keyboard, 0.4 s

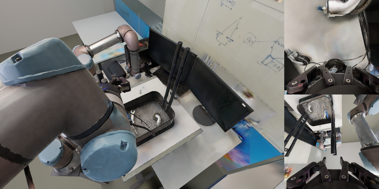R -121 351 306, -26 46 85, -96 0 -29, 55. L 106 1262 1197, 58 81 -4, 7 0 100, 61. Camera 941, 0 81 58, 100 0 0

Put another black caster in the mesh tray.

R> x1 L> a21 r53 s47 k1 q10 j1 x40
